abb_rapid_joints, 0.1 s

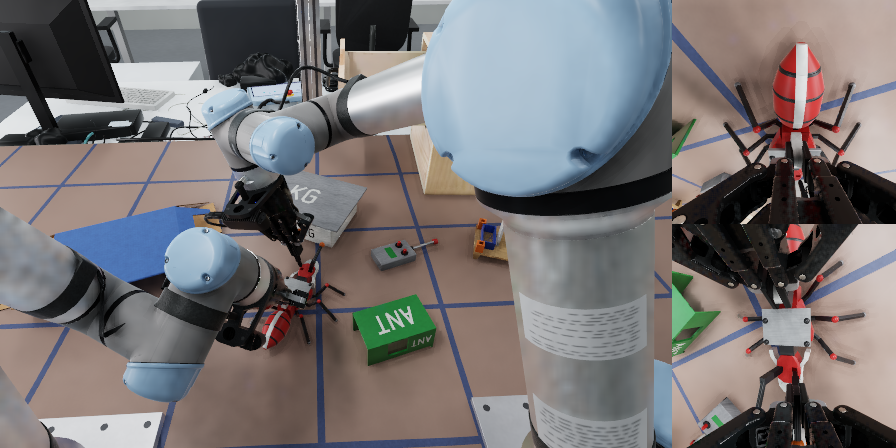R joints 128 -65 95 -109 -102 -116, 398 40 96, -3 -27 -96, 40 88 -26, 8. L joints -120 -96 -152 11 93 -186, 302 59 64, 48 -21 -85, 40 92 0, 11. Camera -168 -14 644, 76 -4 -65, -5 -100 -1
T_ROB_R: MoveAbsJ [128.4,-65.1,95.0,-108.8,-102.3,-116.1], vmax, fine, tool0;
T_ROB_R: g_MoveTo 8.3;
T_ROB_L: MoveAbsJ [-119.8,-96.5,-152.4,10.7,93.3,-185.6], vmax, fine, tool0;
T_ROB_L: g_MoveTo 11.1;

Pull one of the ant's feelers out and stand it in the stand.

T_ROB_R: MoveAbsJ [128.4,-65.2,94.9,-108.7,-102.3,-116.1], vmax, fine, tool0;
T_ROB_R: g_MoveTo 0.0;
T_ROB_L: g_MoveTo 0.3;
